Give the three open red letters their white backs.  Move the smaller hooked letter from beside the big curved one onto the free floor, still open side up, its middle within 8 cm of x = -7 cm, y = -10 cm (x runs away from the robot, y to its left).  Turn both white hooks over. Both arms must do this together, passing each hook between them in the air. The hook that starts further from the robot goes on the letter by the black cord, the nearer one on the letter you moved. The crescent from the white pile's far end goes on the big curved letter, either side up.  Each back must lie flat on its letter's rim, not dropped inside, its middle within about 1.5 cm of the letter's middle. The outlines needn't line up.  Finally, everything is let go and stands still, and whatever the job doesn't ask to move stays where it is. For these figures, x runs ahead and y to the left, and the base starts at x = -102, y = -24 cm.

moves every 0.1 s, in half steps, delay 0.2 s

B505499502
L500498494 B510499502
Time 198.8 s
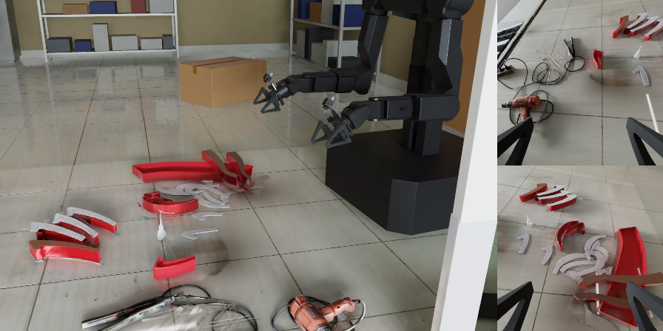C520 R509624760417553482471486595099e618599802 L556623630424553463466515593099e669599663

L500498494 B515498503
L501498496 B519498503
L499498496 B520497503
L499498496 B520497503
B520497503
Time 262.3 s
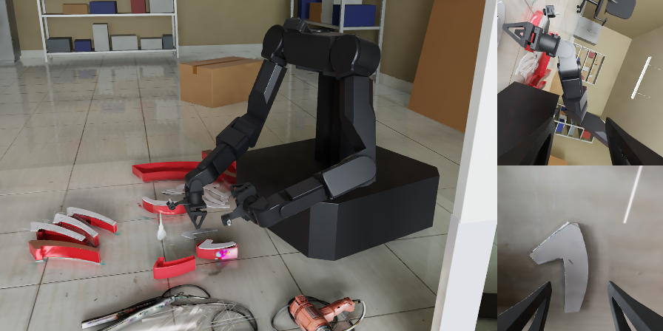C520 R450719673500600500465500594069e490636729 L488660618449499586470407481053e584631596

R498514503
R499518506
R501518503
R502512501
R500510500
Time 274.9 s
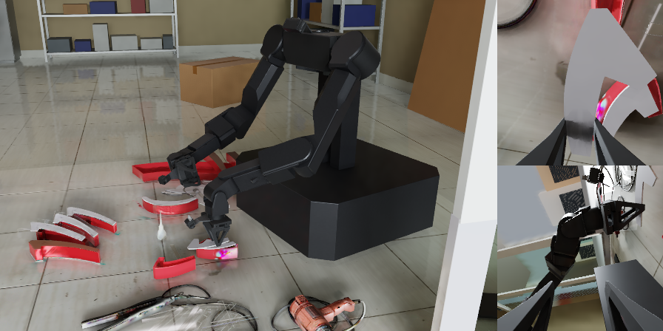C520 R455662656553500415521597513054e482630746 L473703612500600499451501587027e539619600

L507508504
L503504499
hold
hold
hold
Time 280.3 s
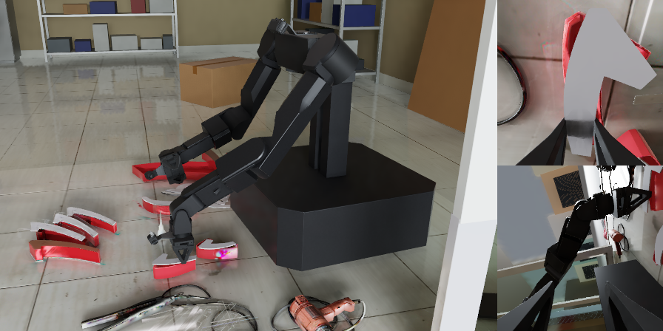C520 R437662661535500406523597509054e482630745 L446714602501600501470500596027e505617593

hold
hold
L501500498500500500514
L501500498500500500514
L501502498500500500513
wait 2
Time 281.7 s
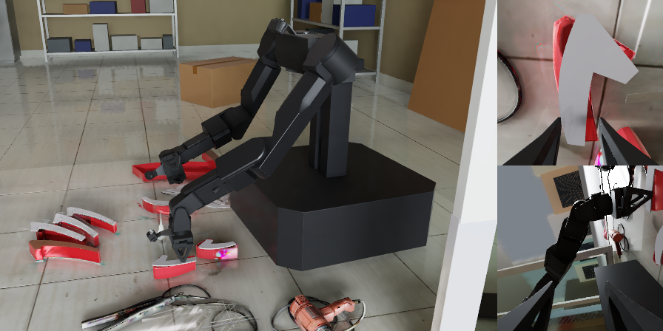C520 R437662661535500406523597509054e482630745 L446709604501600501469499595039e507616589

L512428502499504502509
L511424510501508504510
L512426513501508504506
L510446508499506504505
L505462504497506503500
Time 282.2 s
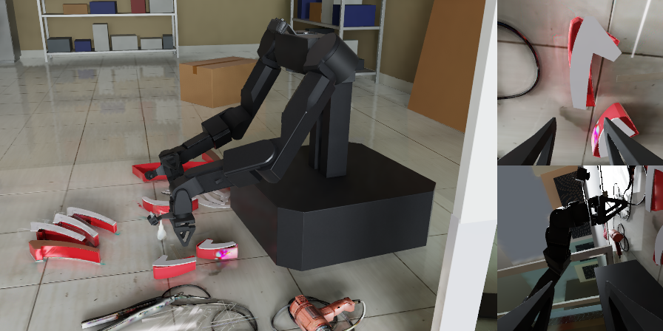C520 R437662661535500406523597509054e482630745 L449692604502600502469498595052e512614580

L504482499
L503496497
L503504491
L504504489
L504504489
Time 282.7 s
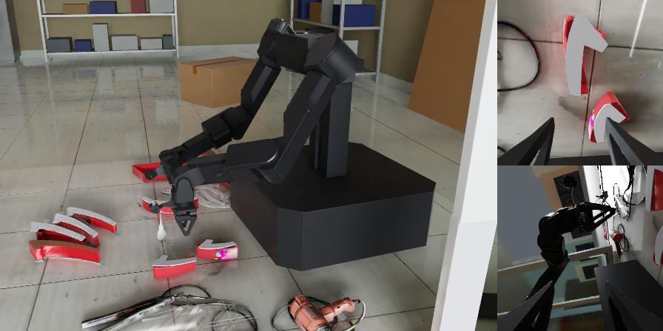C520 R437662661535500406523597509054e482630745 L449688605501600502470498595054e514613577

L504504489
L503502491
L502502494
hold
hold
hold
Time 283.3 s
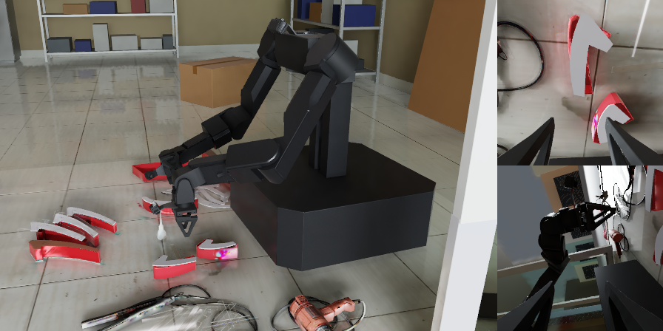C520 R437662661535500406523597509054e482630745 L449689604501600501471500596054e514613576

hold
hold
hold
hold
hold
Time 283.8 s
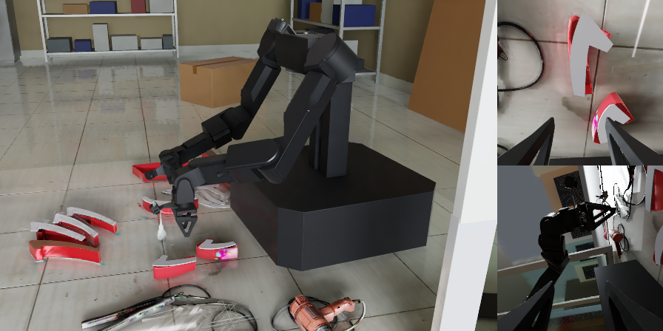C520 R437662661535500406523597509054e482630745 L449689604501600501471500596054e514613576

hold
hold
hold
hold
hold
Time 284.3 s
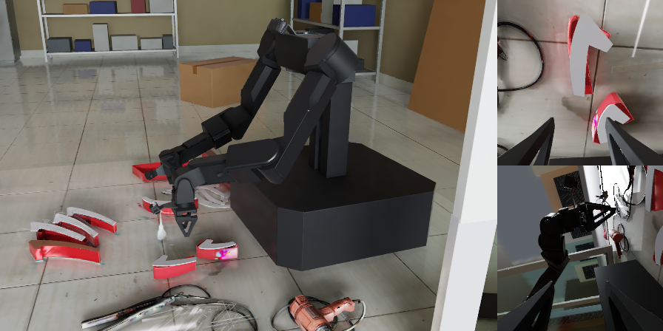C520 R437662661535500406523597509054e482630745 L449689604501600501471500596054e514613576

done
